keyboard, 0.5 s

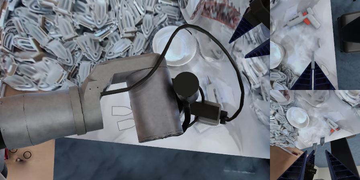R 316 614 243, -34 92 -18, 78 16 -60, 46. L 179 718 115, 36 93 6, -18 13 -98, 6. Camera 832, 14 97 22, 99 -14 0

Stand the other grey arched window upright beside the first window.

R> d1 f1 L> a8 f20 s13 k7 q5 j1 x6
